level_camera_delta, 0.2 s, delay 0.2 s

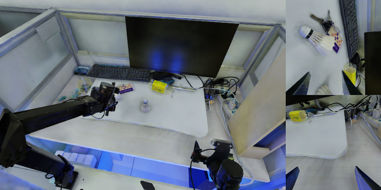R 269 635 273, 2 33 94, 98 18 -9, 88. L -150 588 519, 13 62 78, 26 -78 57, 49. Camera 686, -1 74 67, 100 1 0

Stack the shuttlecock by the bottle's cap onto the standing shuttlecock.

R500500500 L475504511471478481501
